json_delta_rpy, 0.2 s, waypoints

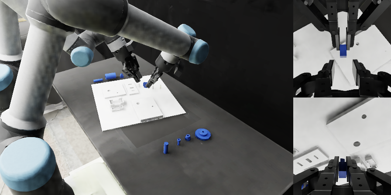R 555 2 119, -33 38 -86, -76 -64 1, 11. L 519 45 145, 33 -39 -86, -77 -64 0, 27. Camera 19 -702 660, 49 66 -57, 81 -59 0

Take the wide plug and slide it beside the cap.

{"right": {"position": {"x": -0.5, "y": 0.6, "z": 0.2}, "rotation": {"roll": -0.2, "pitch": -0.2, "yaw": -0.2}, "grip": 0.00}, "left": {"position": {"x": -1.2, "y": 0.4, "z": -1.6}, "rotation": {"roll": 0.3, "pitch": 0.2, "yaw": -0.1}}}
